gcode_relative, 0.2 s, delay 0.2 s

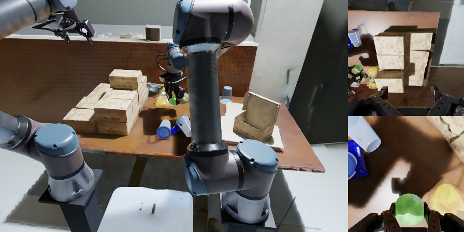R 574 5 66, 0 0 -100, 64 77 0, 55. L 370 366 414, 46 0 -89, -2 100 -1, 87. Camera -491 -128 643, 84 11 -53, 13 -99 0

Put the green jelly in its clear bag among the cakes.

T1 G91 G1 X0.3 Y-0.5 Z-14.0 A0.0 B0.0 C0.2 S55.8
T2 G91 G1 X0.0 Y0.0 Z0.0 A0.0 B0.0 C0.0 S87.6
